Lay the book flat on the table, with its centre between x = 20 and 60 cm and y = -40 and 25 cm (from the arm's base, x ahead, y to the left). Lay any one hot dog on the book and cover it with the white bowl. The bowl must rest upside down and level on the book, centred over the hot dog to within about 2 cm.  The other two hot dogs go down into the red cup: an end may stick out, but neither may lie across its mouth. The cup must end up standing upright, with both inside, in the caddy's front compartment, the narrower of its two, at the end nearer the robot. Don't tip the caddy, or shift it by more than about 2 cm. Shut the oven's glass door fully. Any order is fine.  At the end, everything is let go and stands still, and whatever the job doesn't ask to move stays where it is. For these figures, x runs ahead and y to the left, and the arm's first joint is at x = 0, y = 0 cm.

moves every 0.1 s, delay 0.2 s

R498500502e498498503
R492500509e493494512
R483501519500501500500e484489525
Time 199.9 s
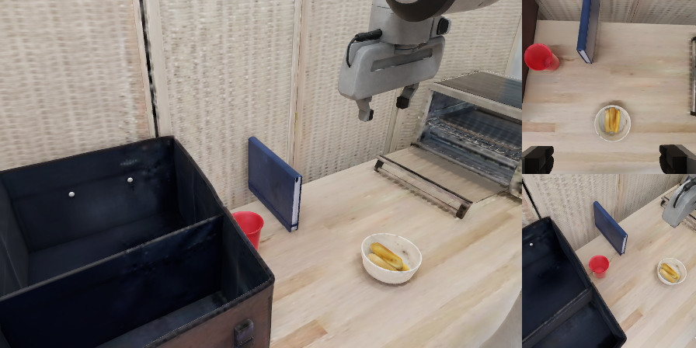C531 R554558408501600502582498558078e618471313

R474503529499502500500e475485539
R467507535499503500500e469485548
R463512540499503501500e465489554
R459518542499503501500e461494558
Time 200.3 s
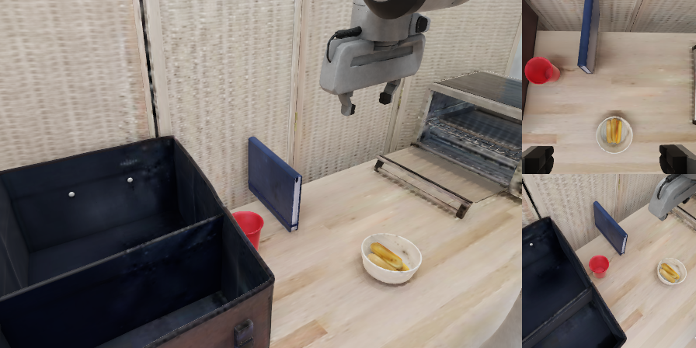C531 R547558416501600501583498556078e611468323

R458525544499503500500e458500560
R457531543500503500500e457506559
R458536540500503500500e458513556
R463538535500503500500e461517550
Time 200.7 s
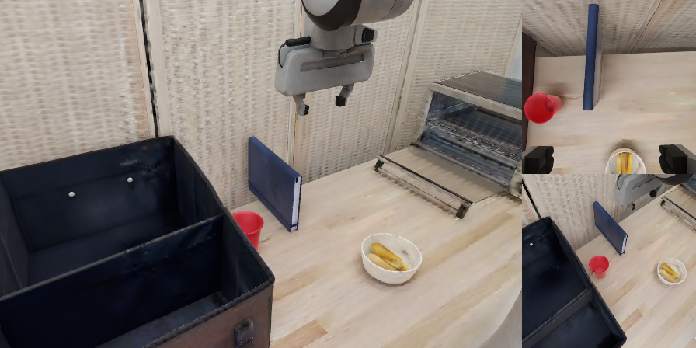C531 R530567433500600500585500552078e595466346

R468537530499503500500e466520543
R474533524500503500500e471519534
R480526517e479516525
R488515509e488510513
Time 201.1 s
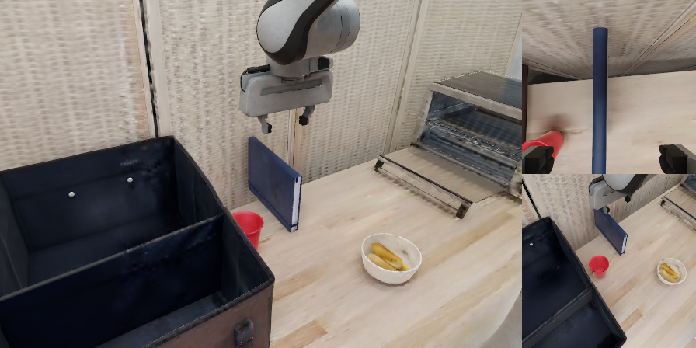C531 R514585448500600500588500548078e579473366

R496505503e496503504
hold
hold
hold
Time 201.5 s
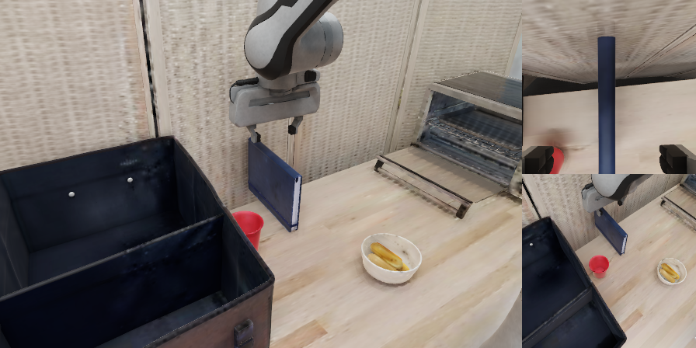C531 R511589450500600500588500547078e574477372

hold
R499514501500500500472
R499525502500500500472
R498530503500500500488
R498522503500500500510
R498510502
R499509501
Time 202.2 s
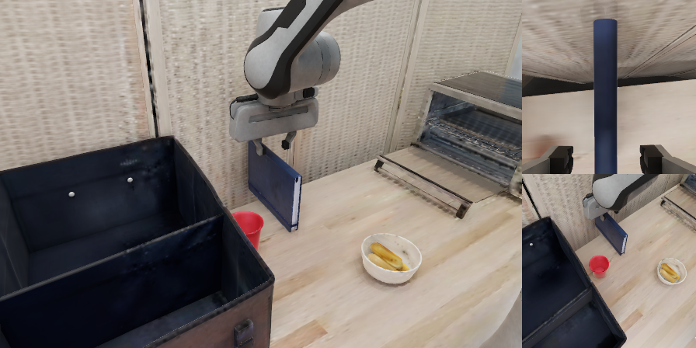C531 R511598450500600500588500547050e572479375

R499511501
R499511501
R499509501
R499507501
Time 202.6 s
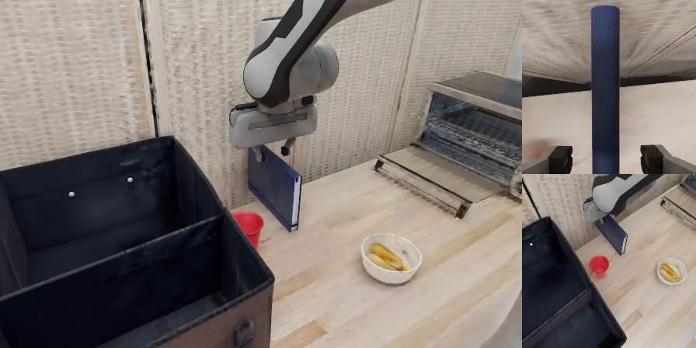C531 R511602451500600500588500547050e570481377

R499508501
R499509501
R499506501
R499503501500500500460
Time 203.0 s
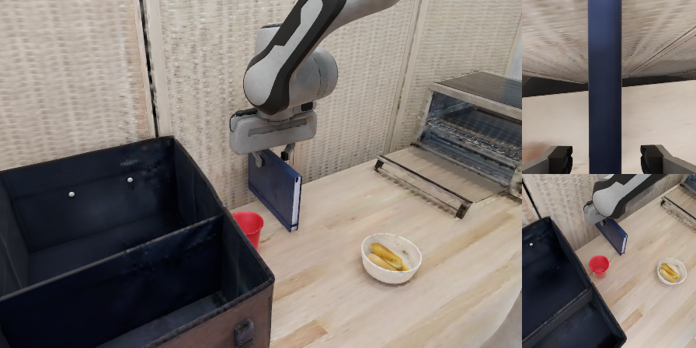C531 R511606451500600500588500547050e569482378

R499501501500500500460
R499501501500500500467
R500501501500500500480
R500501501500500500480
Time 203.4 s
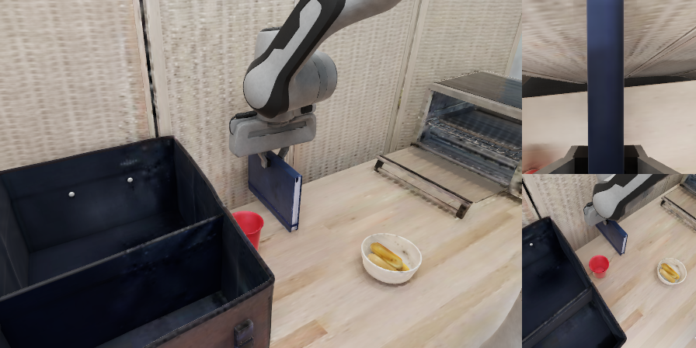C531 R511606451500600500588500547020e569483379

R500501501500500500480
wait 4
R513495498498500505490
R526489495495500509490
R523490494496500507490
R518495493495500510490
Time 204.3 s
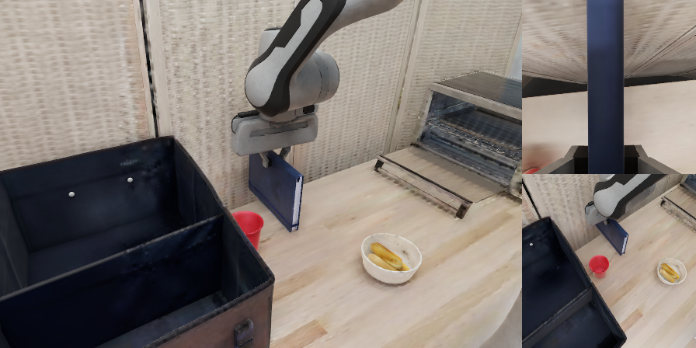C531 R513606451496600498588504547021e570482379

R514504490493499516490
R530506491491500520490
R534502494492500519490
R525501489491499518490
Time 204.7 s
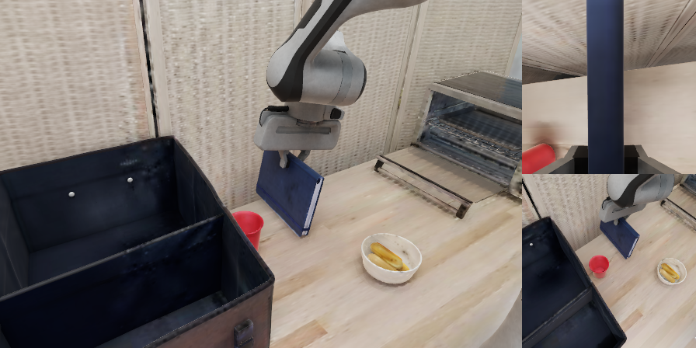C531 R523606448479597488586524545021e579479379

R522502490491500518490
R526502492491500518490
R526503493491499519490
R515505495495499512490
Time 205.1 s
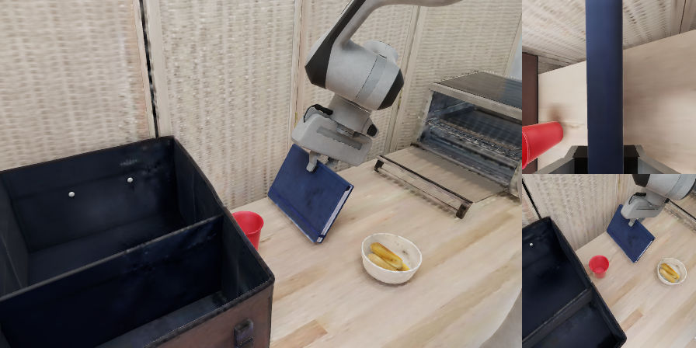C531 R536608445455586476577551540021e588479382

R505506498498500506490
R495503499
R495500499
R498500500500500501540
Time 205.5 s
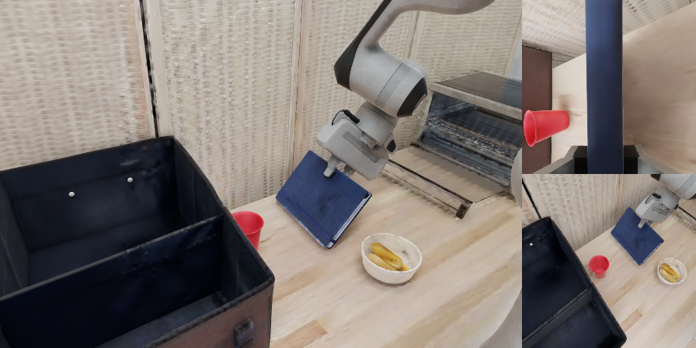C531 R543611444444577470568564536021e593481386

R498502499500500501540
R498504500500500501540
R499505500500500500533
R503510502500499500514
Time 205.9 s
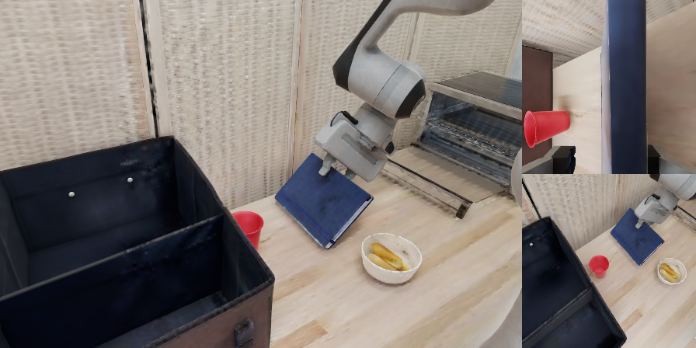C531 R542612444443577470568564536055e593481387

R507515504500499501507
R509519505
R507516504
R503510502
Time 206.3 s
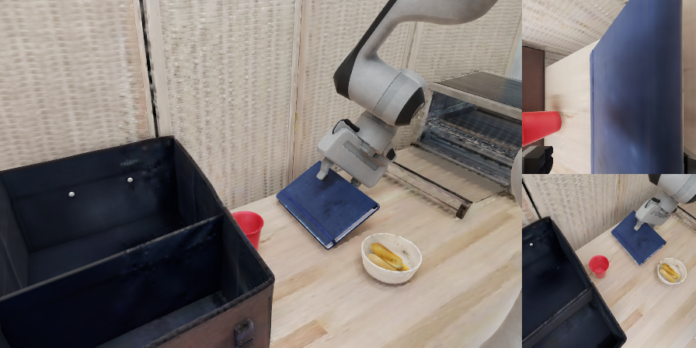C531 R545618445444577469568564536078e594484391

R501507502
R501507502
R501507502
R501506501
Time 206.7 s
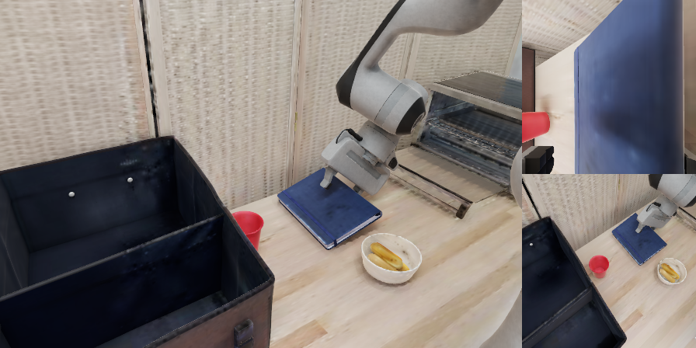C531 R547623446443576469568564536077e594488395

R501504501
R501503501
R500504501
R500504501
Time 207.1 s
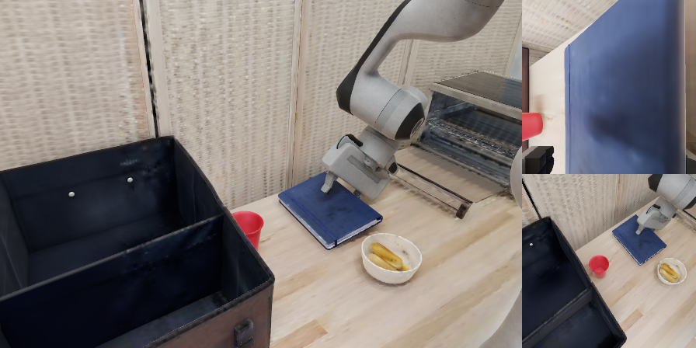C531 R548626446443576469568564536077e594490397

R500502501
hold
hold
hold
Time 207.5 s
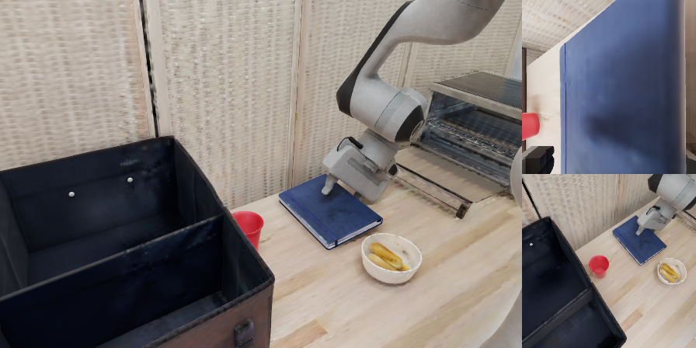C531 R548627446443576469568564536077e595491398

R506500504
R512500507
R516493509
R500500500
R500500500500500500500
R493502495
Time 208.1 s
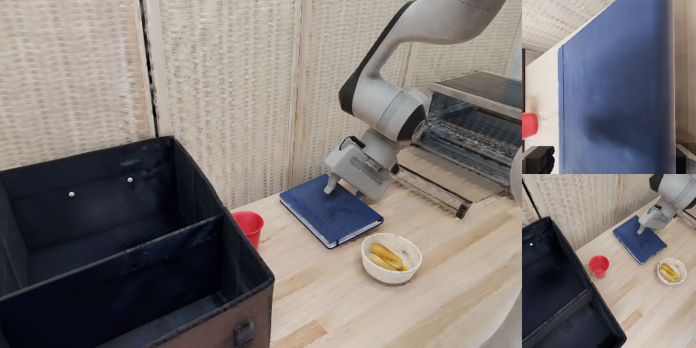C531 R551627449443577470568564536077e595491398

R496499498
R497498498
R497498498
R503496501500500501465
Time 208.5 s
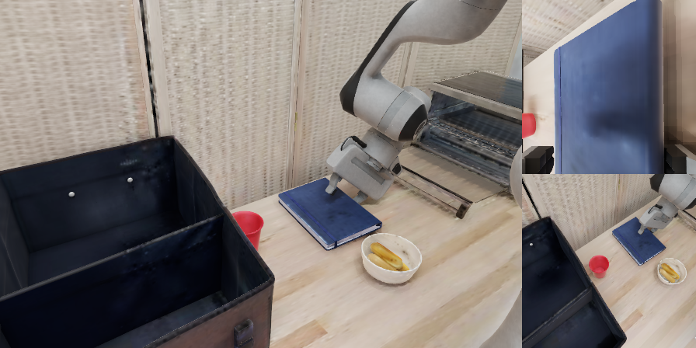C531 R551628448444577470568564536077e595491398

R508495504500500501465
R509478504500499501480
R505463502
R500448500499500500506
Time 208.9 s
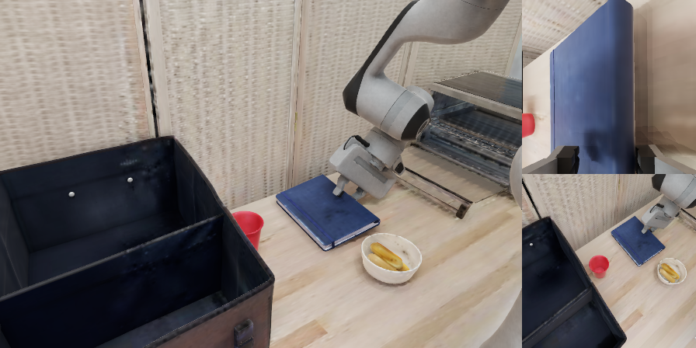C531 R553627449444577470568564536038e596489397

R500447497
R501469496
R501491497
R500506497
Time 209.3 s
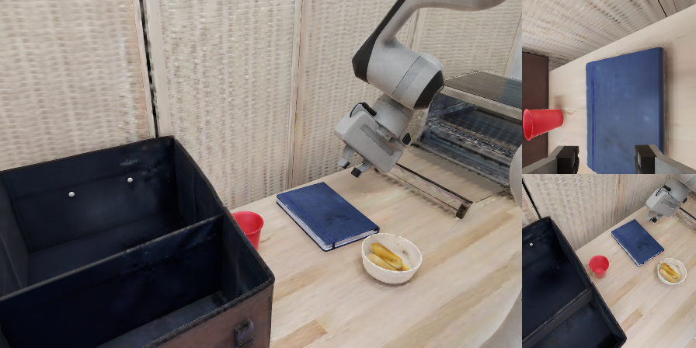C531 R553607450444577470568564536040e597481387

R499502500
R499496500
R499497499
R499498498
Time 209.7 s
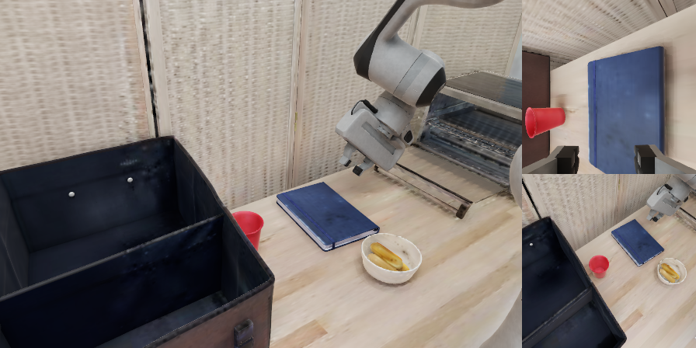C531 R554608450444577470568564535040e597480386

R499498498
R499498498
R499498498
R499498498
R499498498
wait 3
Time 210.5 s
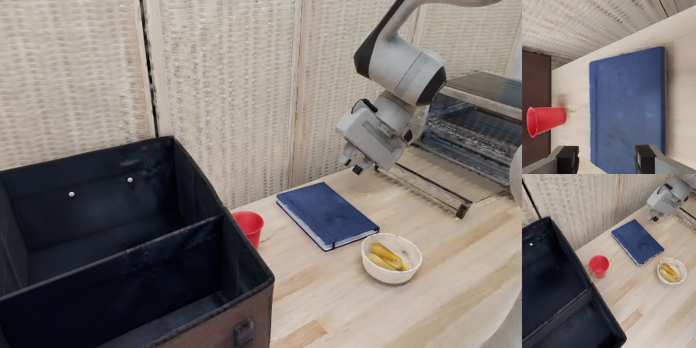C531 R554607449444577469568564536040e597480386

hold
R501501496500499498500e499499498
R504504485499498492500e495495492
R507508470498497485500e490490483
R510509457499497479500e487485474
R514508451501496475500e487483468
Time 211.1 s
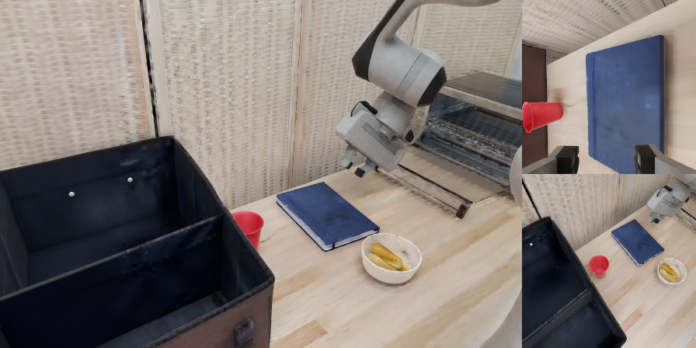C531 R555608445450580467572560536040e596478383

R518506449504495474500e490482463
R518504450507495476500e493483460
R516502451509495480500e498485460
R513501454510495484500e502487461
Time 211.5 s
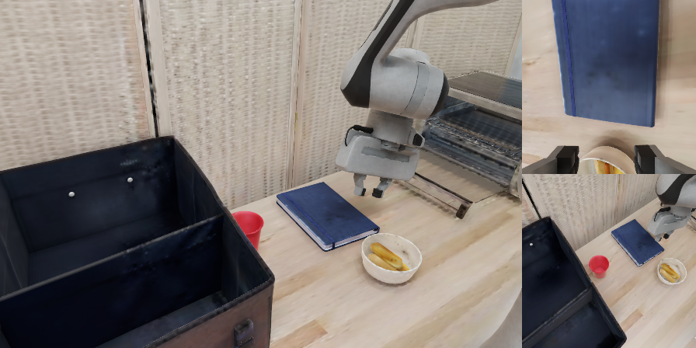C531 R562612422486594469586527543040e591471368

R509500459511495488500e506490465
R506500465510496492500e508493472
R504500473507497496500e508495479
R502500485504498498500e505498489
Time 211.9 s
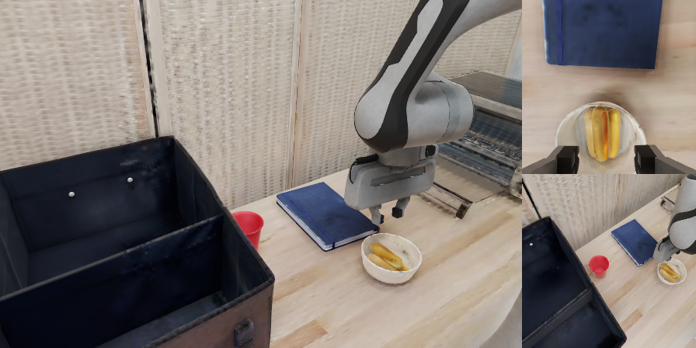C531 R565612406505598481586506551040e592467356

R500500497e502499498
hold
hold
hold
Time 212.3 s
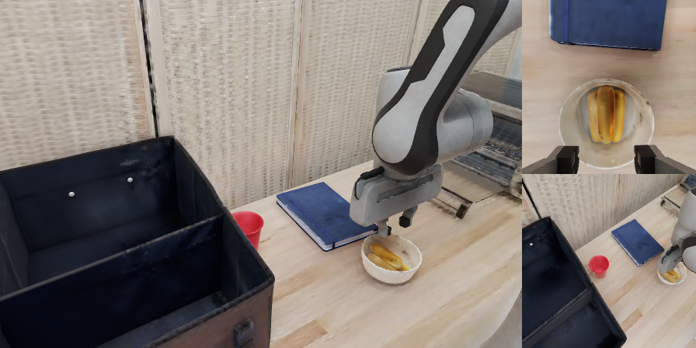C531 R566612400508599486585501553040e594466350

hold
R499515501503499502500
R499526501506498504500
R500530499507497504500
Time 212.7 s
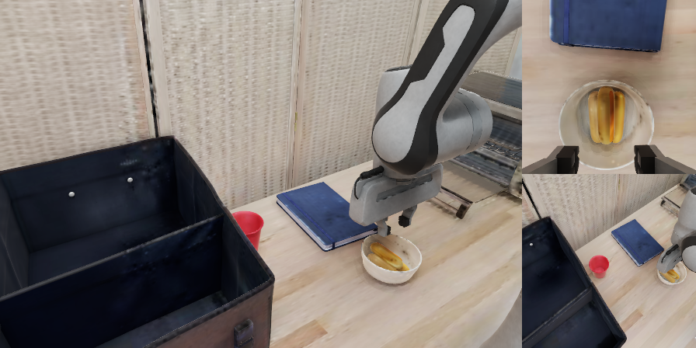C531 R566612400507599487585501553040e593466352

R500521500506498503500
R499511502504499502500
R500511500502499502500
R500510500
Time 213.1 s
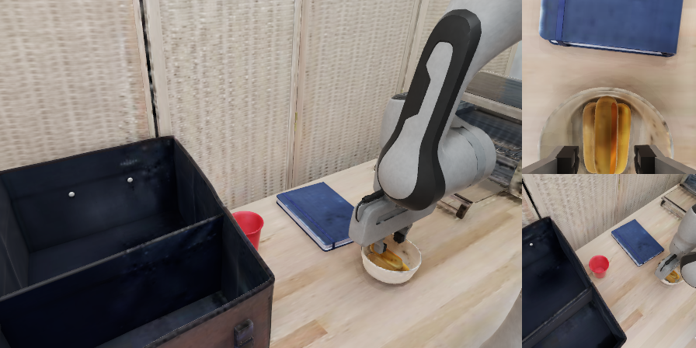C531 R566622400503600496583500556040e586470364

R500509501502500501500
R499508501
R499508500502500501500
R500508500
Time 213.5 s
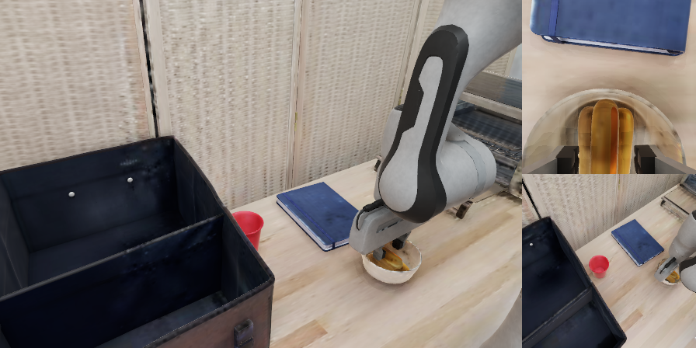C531 R566626400501600498583500557040e583473370

R500507501
R499505501501499501500
R499502501501500501495
R500500500500500501495
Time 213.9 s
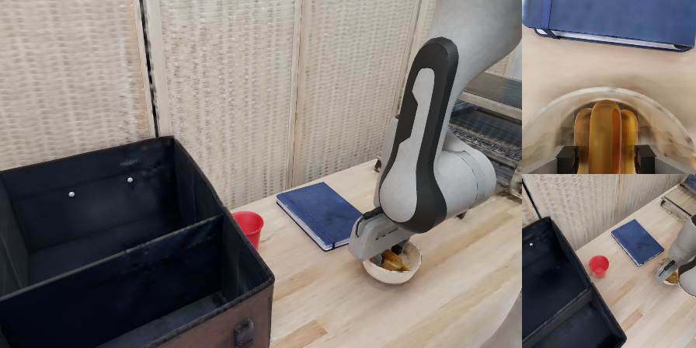C531 R566629400501600499583500556040e580476374

R501500499500500500494
R501500499500500500494
R500500499500500500494
R501500500500500500494
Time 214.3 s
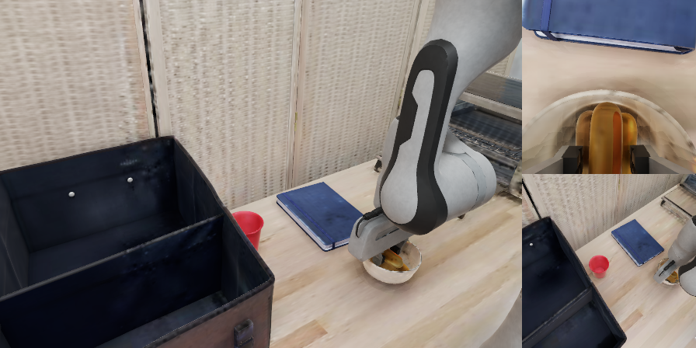C531 R566629400500600500582500557028e580476375

R501500500500500500494
R501500500500500500494
R501500500500500500495
R500500500500500500495
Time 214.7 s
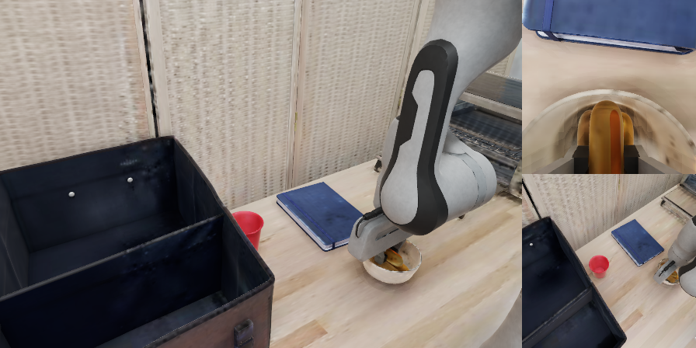C531 R566629400500600500582500557021e580476375

R500500500500500500507
hold
hold
hold
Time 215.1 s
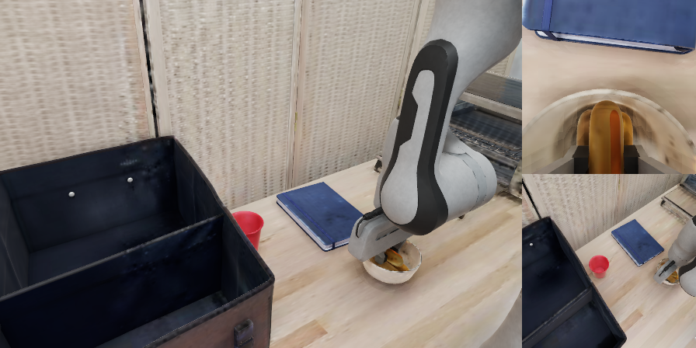C531 R566629400500600500583500556021e581476374

R499481501496498498500
R498461503492496495500
R494465512494490497500
R491487517498484500500
R490510518500482501500
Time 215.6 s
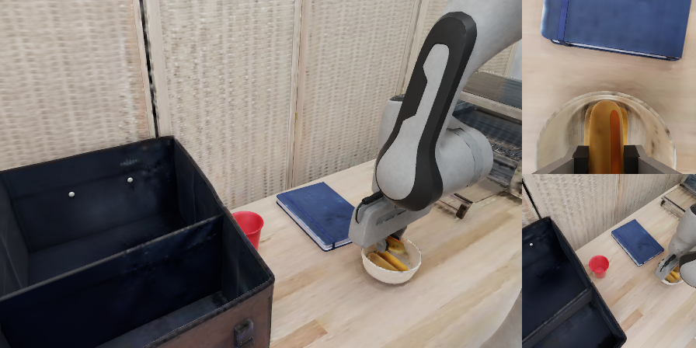C531 R565620402504600494579501561021e586471365

R489506521500481501500
R488499521501481501500
R490501519500482501500
R490503519500481501500
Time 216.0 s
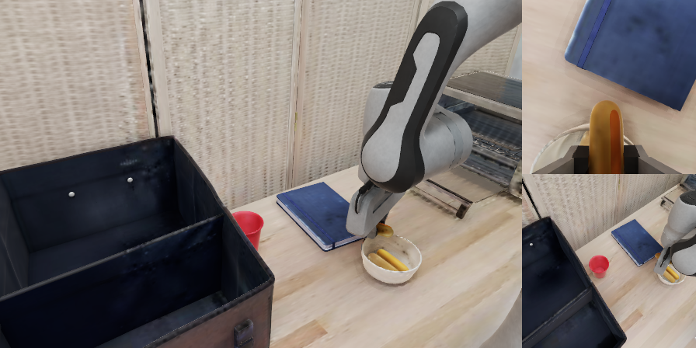C531 R560620409504600495559502581021e586471366

R489502521501481501500
R489501521501481501500
R489502520500481501500
R490503520500482501500
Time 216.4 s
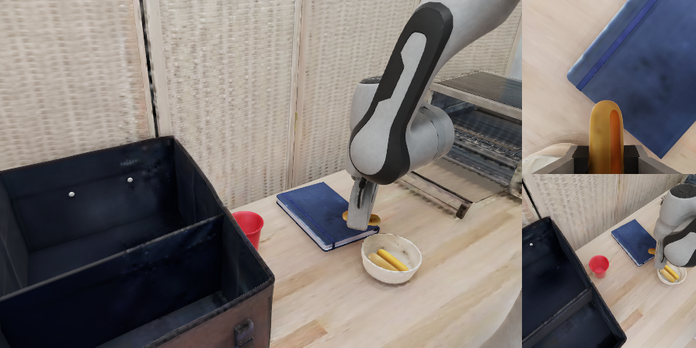C531 R555620417503600497533502594021e585473370

R489502521500482501500
R488502519500481501500
R489501520500481501500
R490501521501481501500
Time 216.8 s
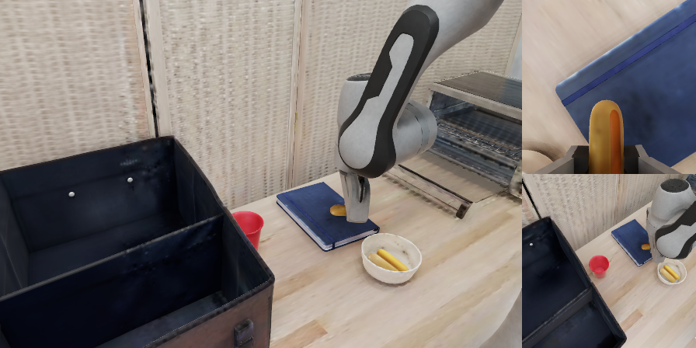C531 R550621425502600498505502600021e584476376

R489502520501481501500
R489506518500484501500
R492509515500488501500
R495507511500493500500
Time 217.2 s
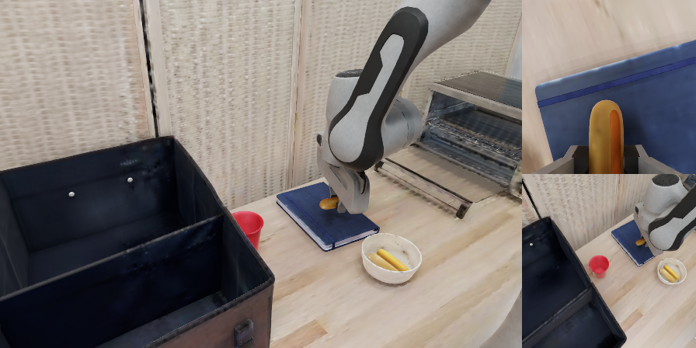C531 R546622434501600500476500597021e583479381

R497507506500497500500
R497507504
R498509503
R498508504501499500500
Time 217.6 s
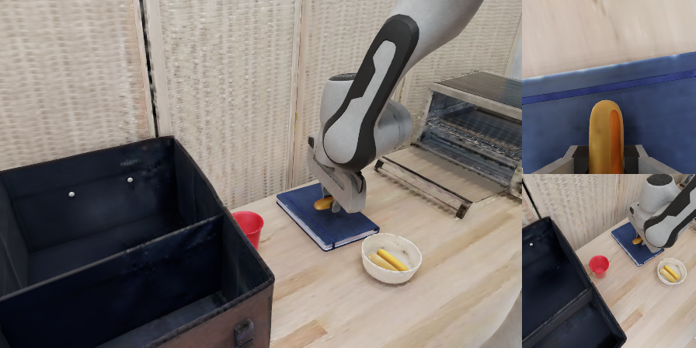C531 R543625437500600499467501595021e583482385

R499506504
R498506504
R498506504
R499505503
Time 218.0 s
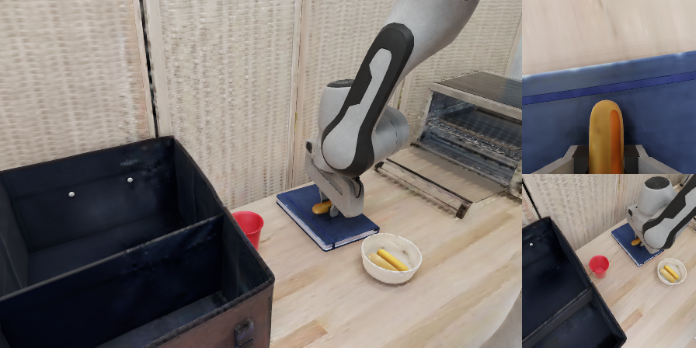C531 R543628438500600499466501594021e581484388

R500502501
hold
hold
hold
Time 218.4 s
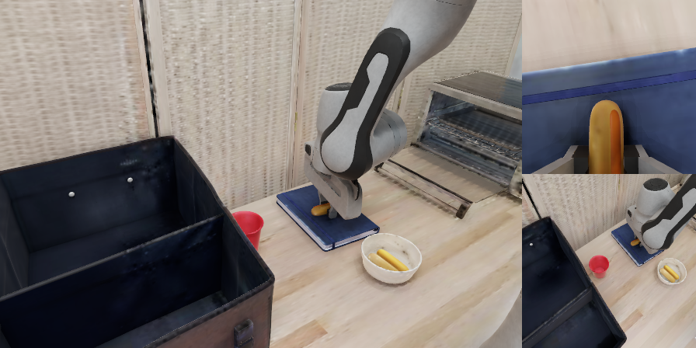C531 R542630439500600499466501594021e581486389

R500499501500499500515
R500499500500499500515
R500499500500500500510
hold
hold
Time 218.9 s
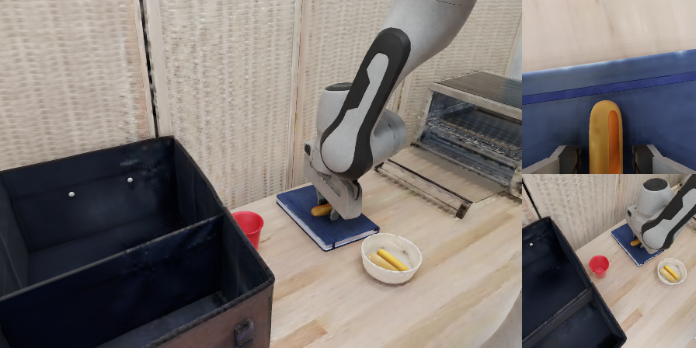C531 R542630439500600500466500594037e581486389

hold
hold
hold
R500475500500500500520
R500451500500500500520
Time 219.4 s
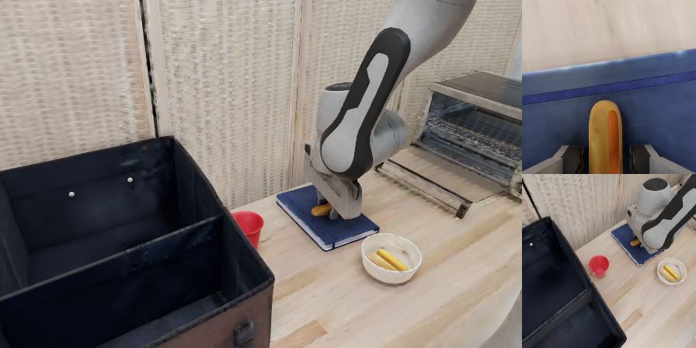C531 R542630439500600500466500594034e581484388

R501446499500499500508
R501463497
R500491498
hold
